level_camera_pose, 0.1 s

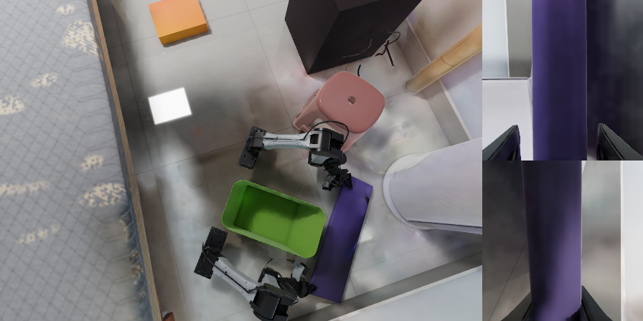R 329 1118 -377, 94 31 -15, 29 -95 -12, 24. L 530 1122 83, 62 26 -74, -28 95 10, 53. Camera 1180, 0 98 19, 100 0 0
R582780156594531485529405488024 L632781271562526426472595510053

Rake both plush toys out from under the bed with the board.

R582780156594531485529405488000 L632781271562527426472595511052
